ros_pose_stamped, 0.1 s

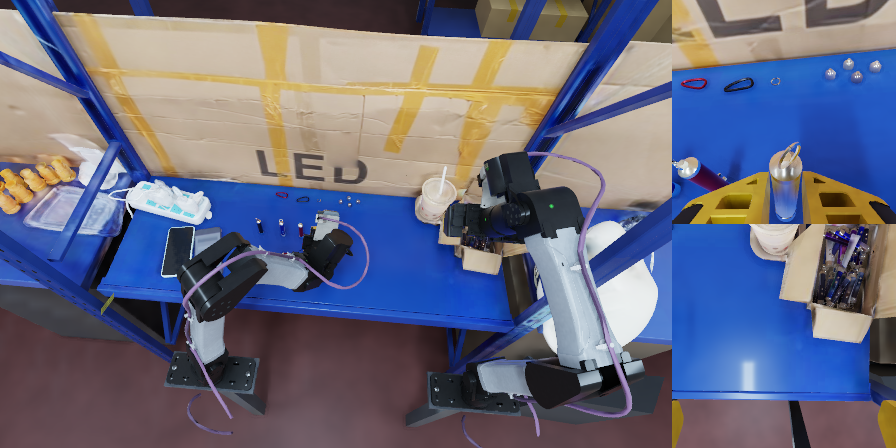R 273 -253 313, 44 1 -90, 0 -100 -1, 93. L 376 81 82, 89 8 -45, 2 -99 -14, 12. Camera -158 23 967, 53 2 -85, 7 -100 2
right_pose: {position: {x: 0.2735, y: -0.2532, z: 0.3131}, orientation: {x: -0.974, y: 0.003, z: -0.227, w: 0.005}}
right_gripper: {position: 0.0929}
left_pose: {position: {x: 0.3764, y: 0.0812, z: 0.0825}, orientation: {x: -0.851, y: 0.030, z: -0.521, w: 0.066}}
left_gripper: {position: 0.0115}

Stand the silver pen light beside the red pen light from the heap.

right_pose: {position: {x: 0.2733, y: -0.2532, z: 0.3133}, orientation: {x: -0.974, y: 0.003, z: -0.227, w: 0.005}}
right_gripper: {position: 0.0930}
left_pose: {position: {x: 0.3977, y: 0.0824, z: 0.0866}, orientation: {x: -0.817, y: -0.082, z: -0.571, w: 0.032}}
left_gripper: {position: 0.0000}
